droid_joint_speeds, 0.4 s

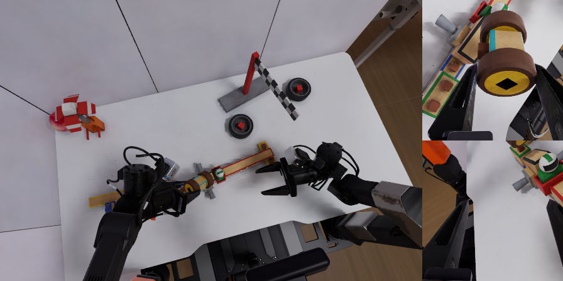R joints 25 91 -20 -52 59 13, 209 -72 144, 7 98 -19, 84 -16 -51, 70. L joints -22 87 -65 36 -35 6, 242 129 160, 13 -70 -70, -64 -60 48, 52. Camera 177 86 823, 27 -7 -96, -26 -97 0

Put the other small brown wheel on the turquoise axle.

[0.00, 0.00, 0.00, 0.00, 0.00, 0.00, 0.25, -0.10, -0.04, 0.15, -0.23, -0.06, 0.50, 0.62]
